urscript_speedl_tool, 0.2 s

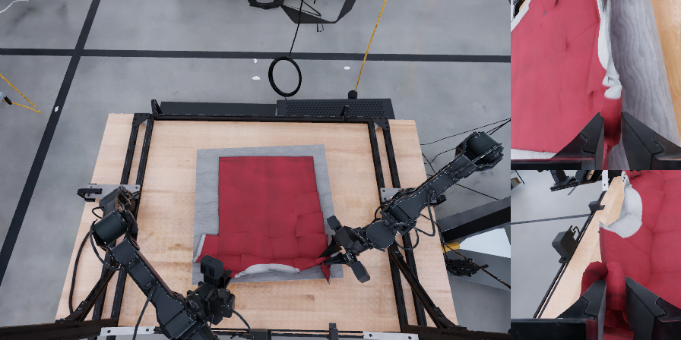R 188 891 113, -83 40 -39, -27 32 91, 12. L -80 908 73, 53 64 55, -5 67 -74, 12. Camera 1038, 0 92 40, 100 0 0

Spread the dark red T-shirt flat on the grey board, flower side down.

speedl(in_tool([-0.006, -0.003, -0.002, 0.00, 0.00, 0.00]), a=5) # right
rq_move(255) # right
speedl(in_tool([0.000, 0.000, 0.000, 0.00, 0.00, 0.00]), a=5) # left
rq_move(255) # left
